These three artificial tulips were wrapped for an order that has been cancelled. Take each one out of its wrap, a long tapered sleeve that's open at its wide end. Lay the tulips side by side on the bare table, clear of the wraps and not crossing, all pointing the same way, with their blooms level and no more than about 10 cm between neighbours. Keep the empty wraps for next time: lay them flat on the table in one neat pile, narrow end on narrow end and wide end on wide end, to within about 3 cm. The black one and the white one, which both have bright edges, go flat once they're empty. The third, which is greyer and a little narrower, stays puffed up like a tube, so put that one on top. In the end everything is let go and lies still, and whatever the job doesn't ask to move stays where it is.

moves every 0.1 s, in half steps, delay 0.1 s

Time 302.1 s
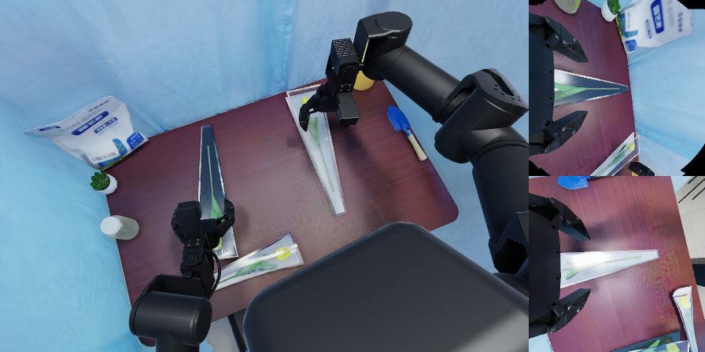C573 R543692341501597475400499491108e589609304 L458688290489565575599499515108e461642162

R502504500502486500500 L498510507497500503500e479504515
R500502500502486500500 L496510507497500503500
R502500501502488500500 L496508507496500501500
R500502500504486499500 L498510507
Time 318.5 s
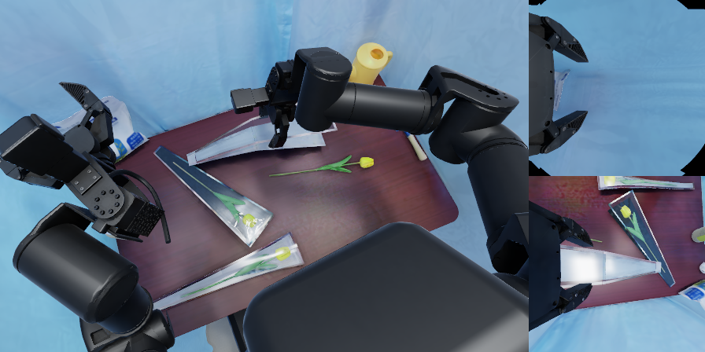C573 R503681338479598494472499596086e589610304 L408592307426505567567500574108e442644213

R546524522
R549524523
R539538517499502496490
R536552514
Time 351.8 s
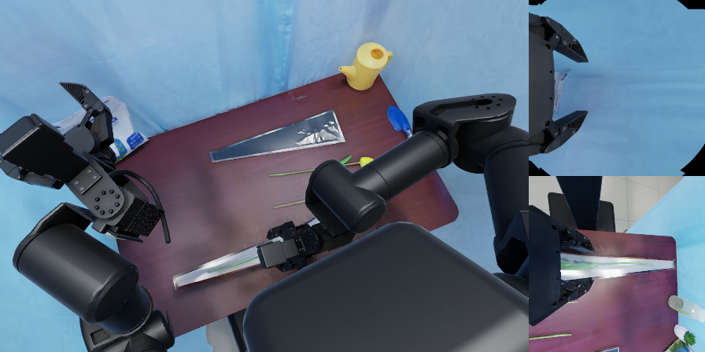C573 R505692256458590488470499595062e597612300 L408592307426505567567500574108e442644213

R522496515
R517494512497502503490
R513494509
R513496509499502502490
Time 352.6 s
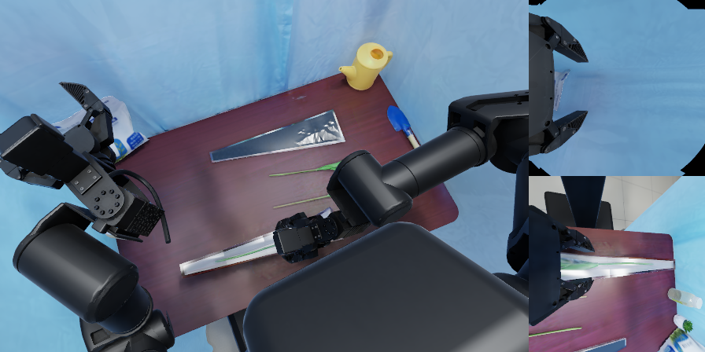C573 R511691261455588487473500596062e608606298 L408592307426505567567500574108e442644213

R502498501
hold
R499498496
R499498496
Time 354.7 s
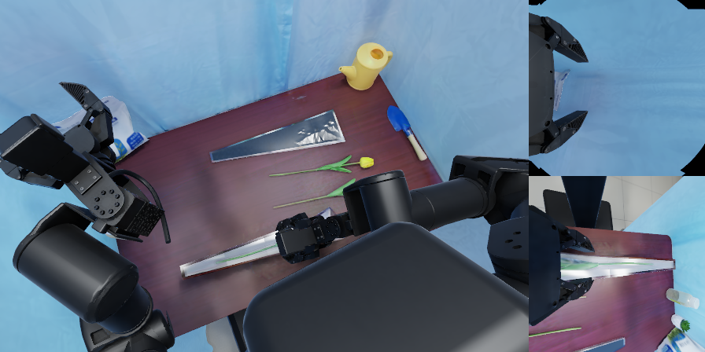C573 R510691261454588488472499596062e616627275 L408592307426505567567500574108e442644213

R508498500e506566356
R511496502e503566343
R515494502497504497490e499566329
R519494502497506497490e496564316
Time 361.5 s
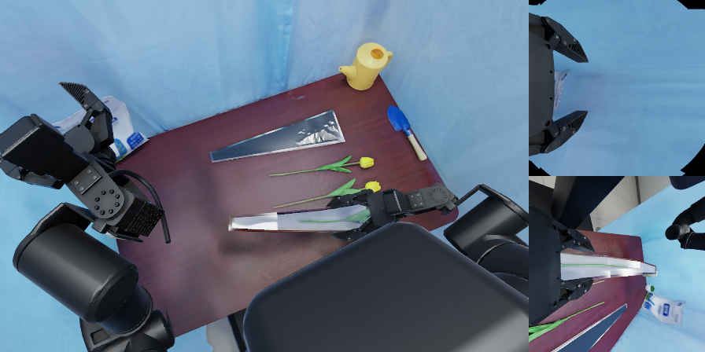C573 R538680273423563485485504599062e634615212 L408592307426505567567500574108e442644213

R442492492499494496490
R442492490498496499490
R433496488495496495490
R435494487495494497490
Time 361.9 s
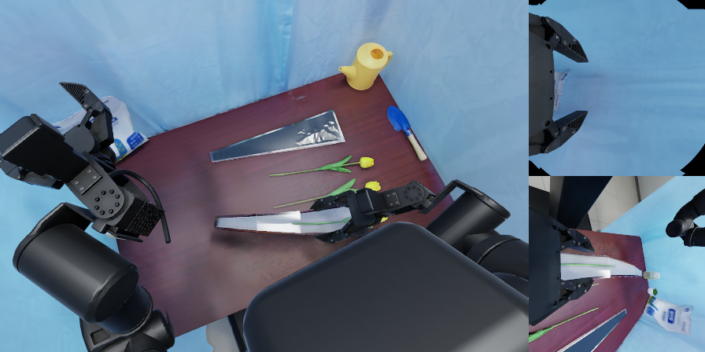C573 R526680271426565482483508598062e632621219 L408592307426505567567500574108e442644213

R434492490498494499490
R429496489497494497490
R425492488496494499490
R423492488496494501490e447554544
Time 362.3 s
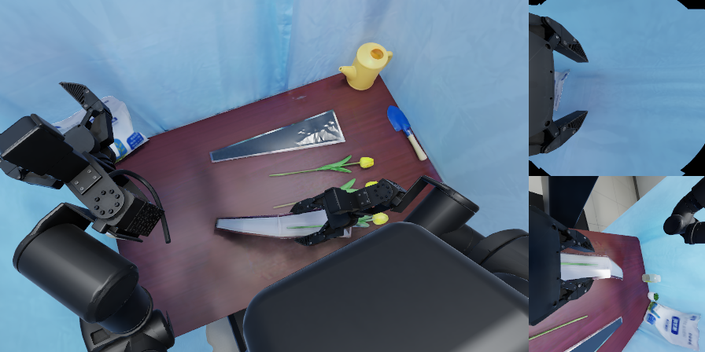C573 R513680269429566478480512597062e625631229 L408592307426505567567500574108e442644213

R422494486496496499490
R420494485496496499490
R446494491
R446494491496496501490
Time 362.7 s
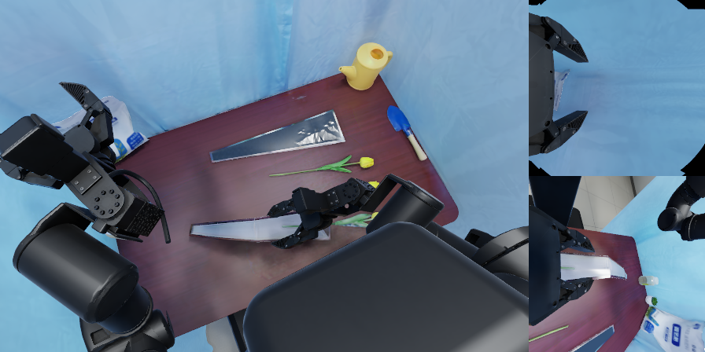C573 R500679267429566474478514597062e614640237 L408592307426505567567500574108e442644213

R437500489495496497490
R422494486496494499490
R449494492
R449496492498496500490
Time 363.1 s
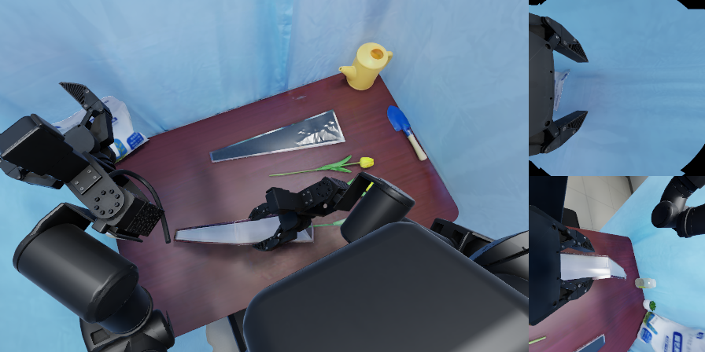C573 R488679265431566471476517596062e602645244 L408592307426505567567500574108e442644213

R438502491495498497490
R424496486494496499490
R450496490
R450496496498496499490
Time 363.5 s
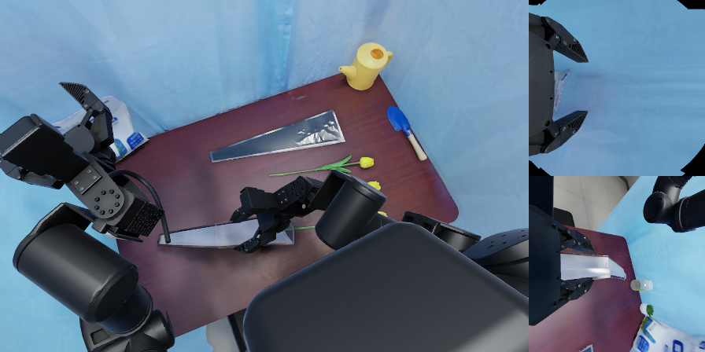C573 R477679263432565467475521595062e590648249 L408592307426505567567500574108e442644213

R438500499497496495490
R434494500497496497490
R444492516497496495490
R448492531496496493490
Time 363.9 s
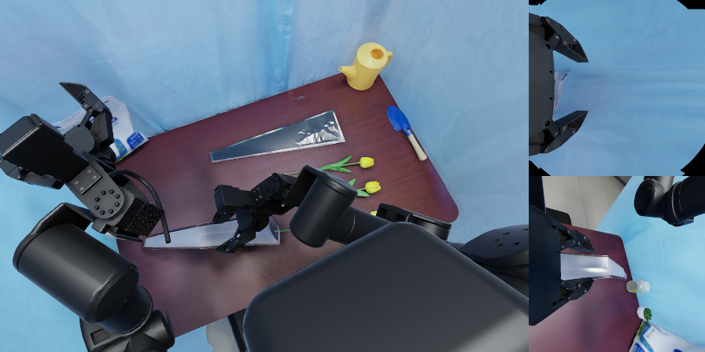C573 R466679264435567464474525593062e579648256 L408592307426505567567500574108e442644213

R462488557499496494490
R480488569498496492500
R492492558501500494500
R500500500500500500500
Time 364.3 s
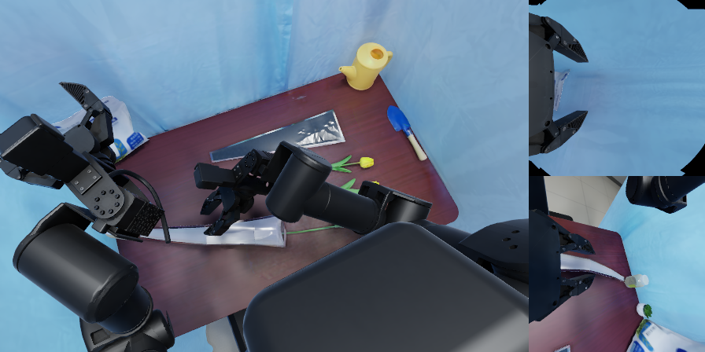C573 R461677275439570462473527592052e570646265 L408592307426505567567500574108e442644213

R500500500500500500500
R499502506
R499498513
hold
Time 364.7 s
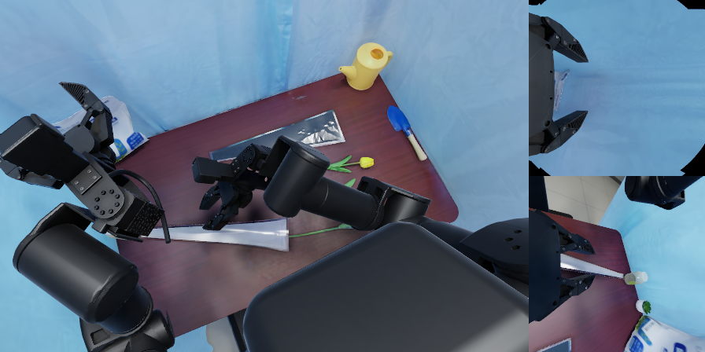C573 R461677275439570462473527592052e569645266 L408592307426505567567500574108e442644213

hold
hold
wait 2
R500500500500500500540
R500500500500500500540
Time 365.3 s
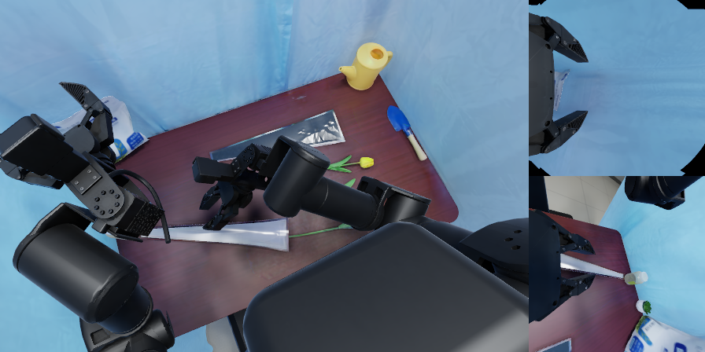C573 R461677275439569462473528592060e569645266 L408592307426505567567500574108e442644213

R500500500500500500531
R500500500500500500513
hold
hold
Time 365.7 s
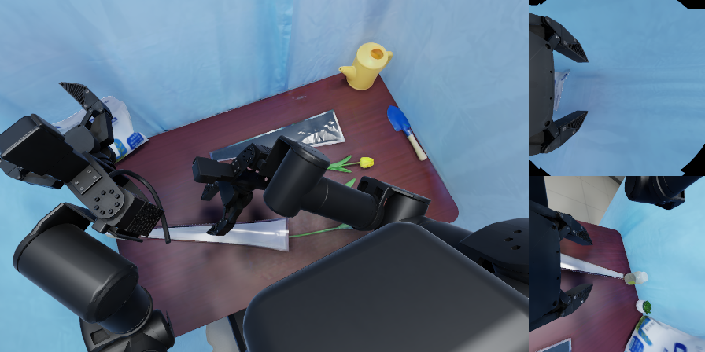C573 R461677275439570462473528592092e570645266 L408592307426505567567500574108e442644213

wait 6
Re500500502
R498500500502500501500e503498503
Re506498509
R498502500506498501500e511496512
R496504501509500502500e514494517
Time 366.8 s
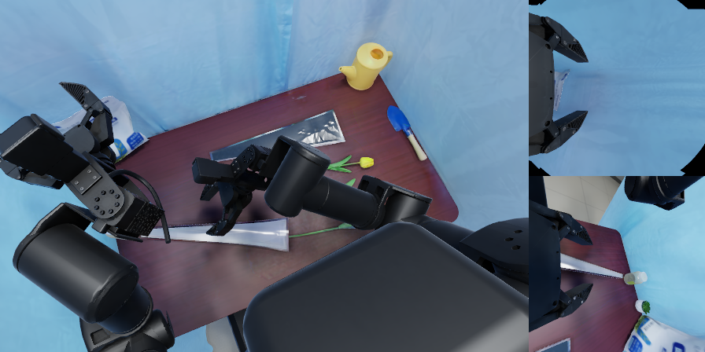C573 R460677275439570463473525593092e571645268 L408592307426505567567500574108e442644213

R495502495509500504500e519492520
R499502496509500504500e524490521
R499502494511498503500e524490523
R501504494511500503500e527488526
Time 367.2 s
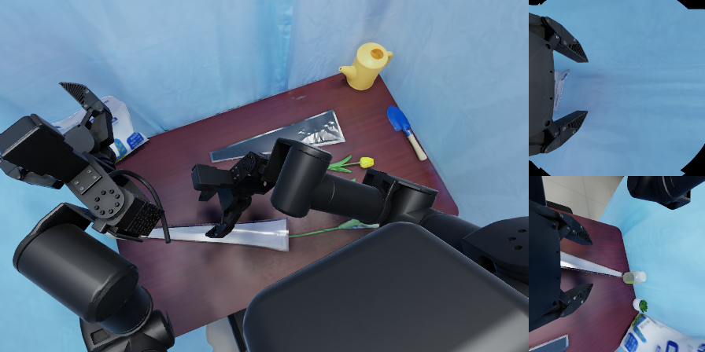C573 R459678274437571468473519594092e574643272 L408592307426505567567500574108e442644213

R503504489511500503500e529484528
R510504489511502503500e532484529
R513504486509502502500e532482529
R519506485508504500500e532480529
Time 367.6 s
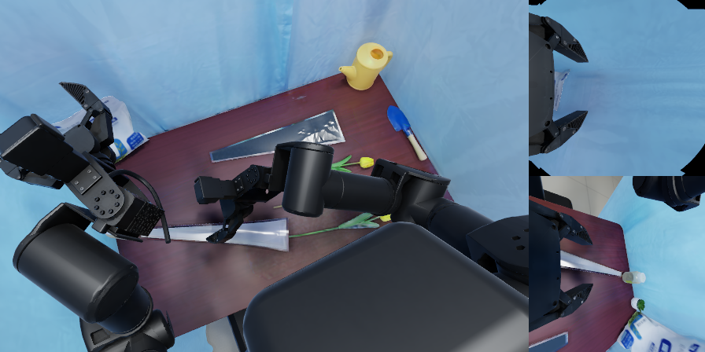C573 R460678272435571473474512596092e580640277 L408592307426505567567500574108e442644213

R523506486508506500500e534478529
R531508484508506498500e536476528
R537508485507506496500e536474528
R542508486507508496500e535472526
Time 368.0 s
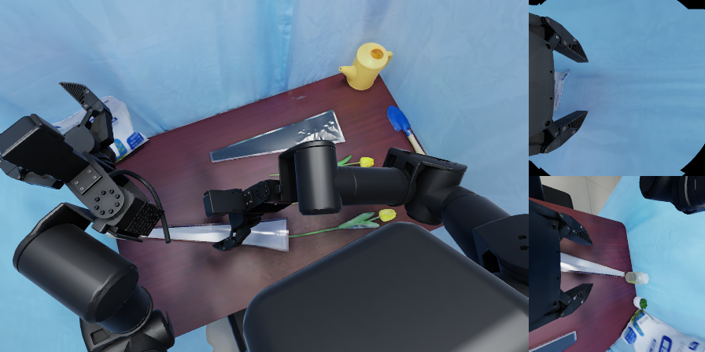C573 R466680269434573480478507597092e586636282 L408592307426505567567500574108e442644213

R549510488507510494500e537472526
R557512488504510491500e534472522
R560508492503510489500e532472521
R562508493505510488500e531472519
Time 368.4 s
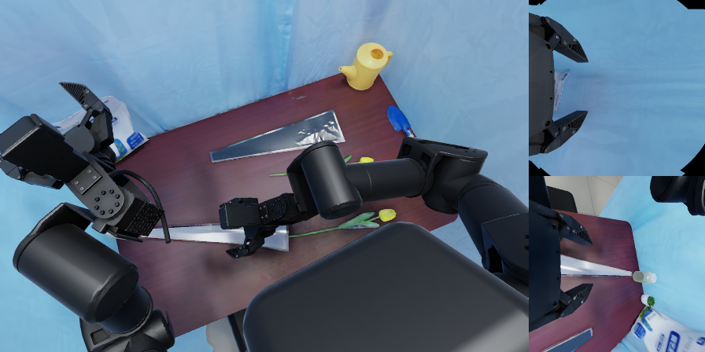C573 R476681266437577487486505599092e593630286 L408592307426505567567500574108e442644213

R565508494505510488500e531472517
R567508496503512487500e530472515
R565506498505512486500e528474514
R562504501505510486500e524476513
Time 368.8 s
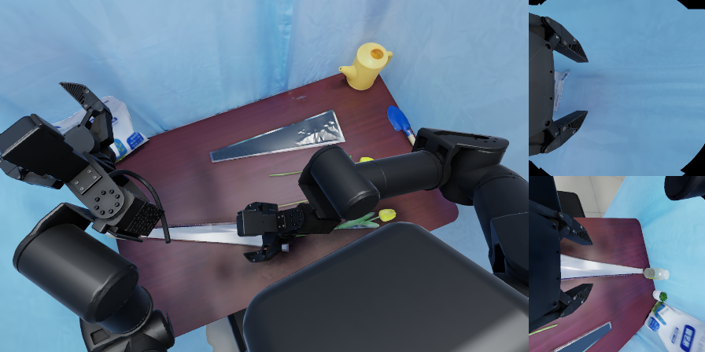C573 R488683265443582495495502600092e599625289 L408592307426505567567500574108e442644213

R560502500503508487500e523478511
R554502503503508487500e520480507
R548500501503508489500e518482506
R539500501502506491500e516486504
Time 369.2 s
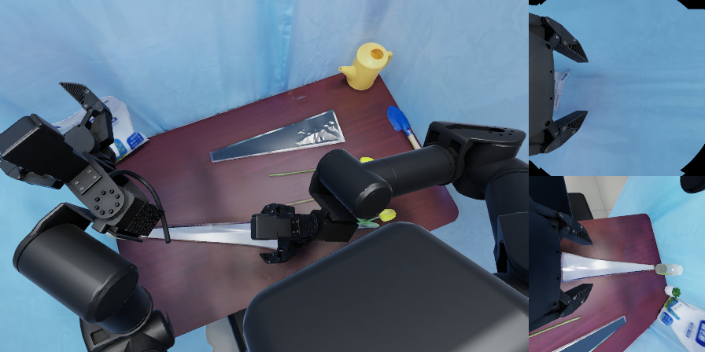C573 R498683265450587500500500600092e602622291 L408592307426505567567500574108e442644213

R531500501502504493500e513488503
R521500503e507492502
R510500500e504496501
R506500501
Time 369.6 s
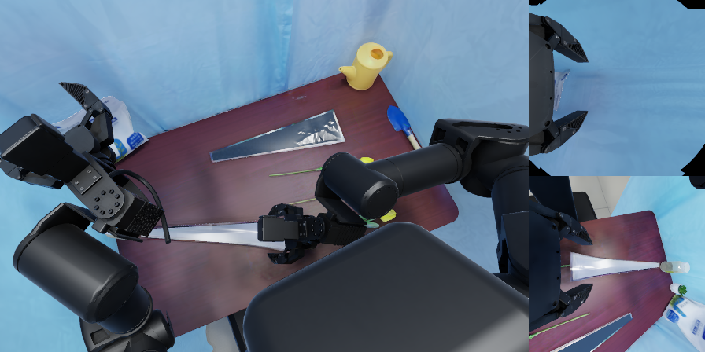C573 R502683266452588501501499600092e604620291 L408592307426505567567500574108e442644213

R504500499
R504500499
R504500499
hold
hold
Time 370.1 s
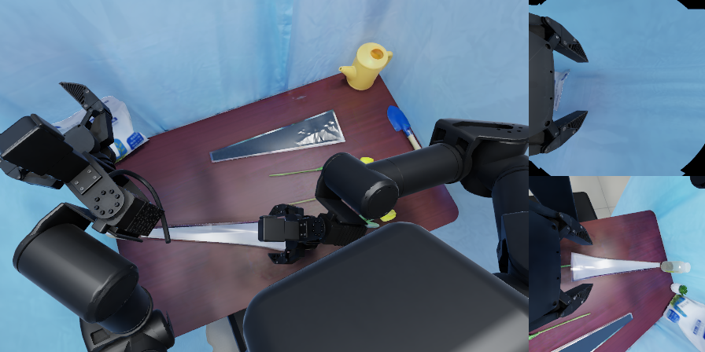C573 R502683265453588501502499600092e604620292 L408592307426505567567500574108e442644213

hold
R478516501499500496500
R453534501500500492500
R461526499501500494500
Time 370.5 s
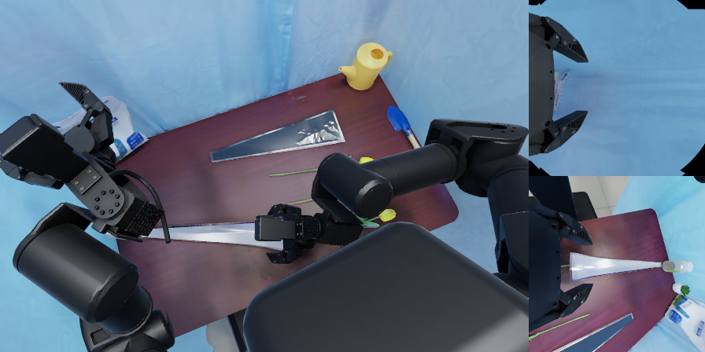C573 R498686266455589502502499600092e599622292 L408592307426505567567500574108e442644213

R460526495499498494500
R449536500500498492500
R459526500
R460526497501500494500
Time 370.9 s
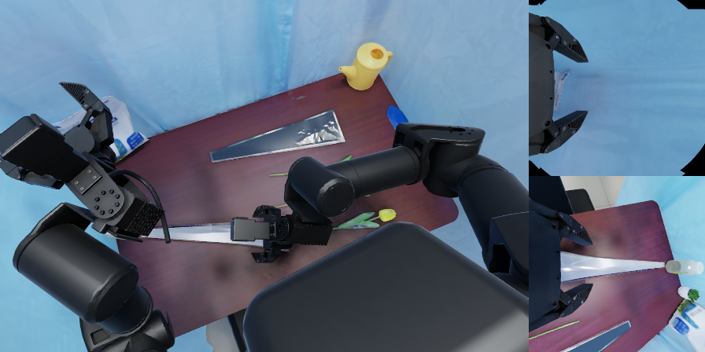C573 R490692266459591501502499600092e586626292 L408592307426505567567500574108e441644213

R451536500500500492500
R460526497
R463526499501500494500
R459532500500500492500
